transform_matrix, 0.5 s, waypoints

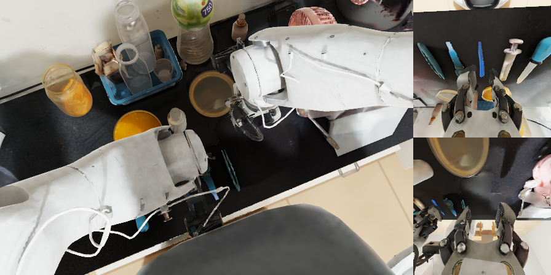R 379 -190 86, 0 -1 -100, 0 -100 1, 60. L 317 1 29, -1 0 -100, 0 100 0, 25. Camera 185 -6 887, 23 -9 -97, -38 -93 0
right matrix: 1.000 0.000 0.001 0.379 0.000 -1.000 -0.005 -0.190 0.001 0.005 -1.000 0.086; gripper: 0.060
left matrix: -1.000 -0.001 -0.005 0.317 -0.001 1.000 -0.001 0.001 0.005 -0.001 -1.000 0.029; gripper: 0.025

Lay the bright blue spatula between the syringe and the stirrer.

right matrix: 1.000 -0.001 0.001 0.379 -0.001 -1.000 -0.006 -0.190 0.002 0.006 -1.000 0.086
left matrix: -1.000 0.001 0.001 0.310 0.001 1.000 -0.005 0.088 -0.001 -0.005 -1.000 0.128; gripper: 0.099
